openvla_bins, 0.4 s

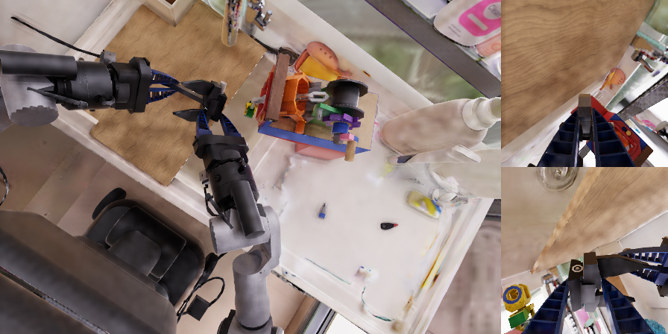R -90 -123 654, -30 -81 51, -84 -3 -54, 42. L -178 -187 651, 69 -20 69, 35 -75 -56, 15. Camera 743, 15 -8 -98

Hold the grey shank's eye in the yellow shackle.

128 128 128 128 128 128 139 128 128 128 129 128 128 0
